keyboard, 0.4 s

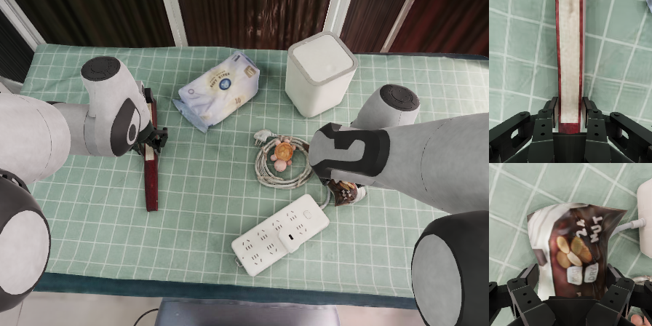R 220 846 340, -10 99 -4, -92 -11 -37, 78. L -269 836 415, 0 100 -1, 99 0 12, 29. Camera 863, -2 91 41, 100 2 0

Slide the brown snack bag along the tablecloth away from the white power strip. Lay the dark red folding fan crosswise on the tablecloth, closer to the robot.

R> d19 w2 L> d1 r37 x29
